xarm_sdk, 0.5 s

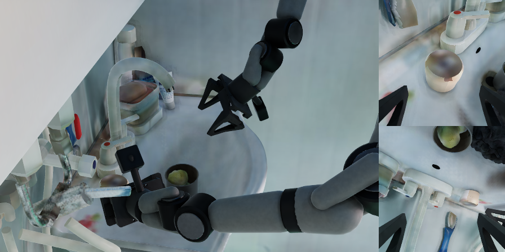R 416 12 257, 69 8 -72, -38 89 -26, 79. L 561 210 188, 58 -71 -40, -77 -63 0, 80. Camera 312 909 830, 14 -82 -55, -99 -16 0
right.set_servo_cartesian([416.5, 12.4, 257.1, -159.9, 39.6, -143.8])
right.set_gripper_position(745)
left.set_servo_cartesian([561.2, 209.9, 187.5, 179.5, -66.2, -50.4])
left.set_gripper_position(758)

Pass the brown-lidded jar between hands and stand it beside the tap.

right.set_gripper_position(759)
left.set_servo_cartesian([543.8, 227.1, 209.7, 179.2, -65.5, -49.6])
left.set_gripper_position(773)
